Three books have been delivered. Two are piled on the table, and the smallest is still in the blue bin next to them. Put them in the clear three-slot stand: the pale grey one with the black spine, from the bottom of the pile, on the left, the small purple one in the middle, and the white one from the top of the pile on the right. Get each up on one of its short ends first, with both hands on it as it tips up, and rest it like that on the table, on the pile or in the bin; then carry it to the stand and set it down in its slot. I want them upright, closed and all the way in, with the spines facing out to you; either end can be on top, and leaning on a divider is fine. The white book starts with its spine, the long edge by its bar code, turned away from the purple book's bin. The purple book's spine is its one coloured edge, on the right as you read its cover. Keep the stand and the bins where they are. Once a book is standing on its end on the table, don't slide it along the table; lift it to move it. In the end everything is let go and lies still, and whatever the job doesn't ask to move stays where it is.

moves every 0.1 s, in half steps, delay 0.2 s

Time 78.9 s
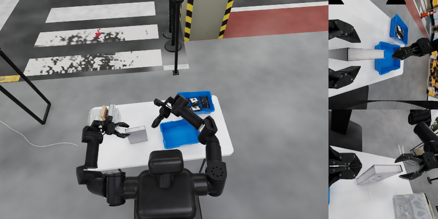C557 R477806415441569459482539590000e563748371 L434810410579559515519500402064e392778318

L531522506e499498504
L518516503
L506504502500500500460
L501498502500498500460
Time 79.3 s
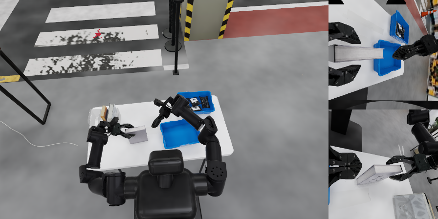C557 R477806415441569459482539590000e563748371 L441815411580559514518499402059e393780319

L501498502500500500460
L500500500500502500466
L499498502500500500466
L499498502500500500466
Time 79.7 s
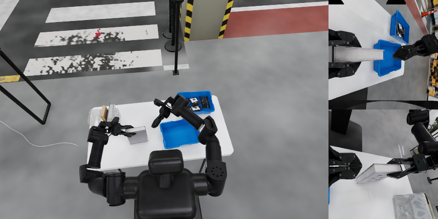C557 R477806415441569459482539590000e563748371 L442816411579559514518499402034e394780319

L499492502
L500486500
L500472500
L499460502
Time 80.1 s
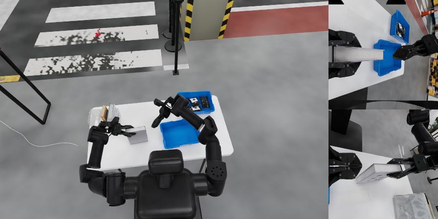C557 R477806415441569459482539590000e563748371 L442816411579559514518499402034e393779319

L499464504
L499472504
L499484502e488488499
L499490502e488488499
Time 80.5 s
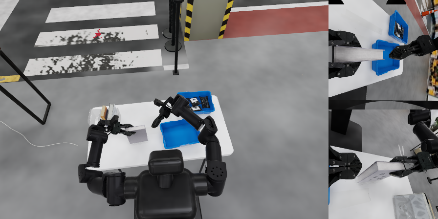C557 R477806415441569459482539590000e563748371 L442811411579559513518498402034e392778319

L499496502
L502494501
L501494502
L499494502
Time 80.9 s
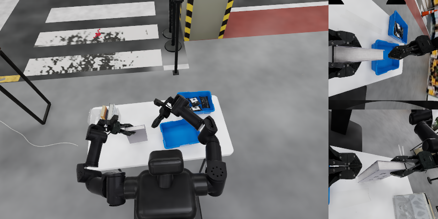C557 R477806415441569459482539590000e563748371 L442810411579559513518498402034e391777319

L499496502
hold
hold
hold
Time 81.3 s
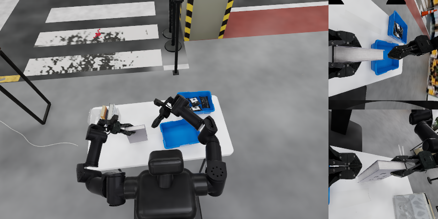C557 R477806415441569459482539590000e563748371 L442809411580559513518499402034e391777319

L487498501500494500490
L473500501500488500490
L449502497500478500490
L435504495500470500490
L450506495499480502490
L452506493498480501490
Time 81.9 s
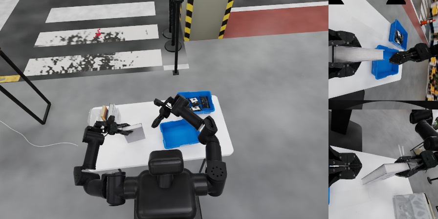C557 R477806415441569459482539590000e563748371 L435808412577559524530500405034e388776314

L441504497498472499490
L441504495500476500490
L444504493500478500490
L435506495498472499490
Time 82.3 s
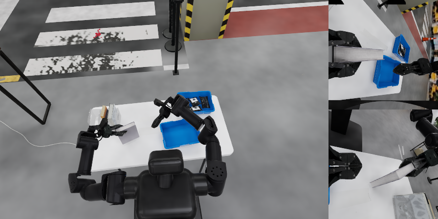C557 R477806415441569459482539590000e563748371 L423808412572559537546500411034e385775305

L443506495498476501490
L443504495498476501490
L435502495500472500490
L443502495500476500490
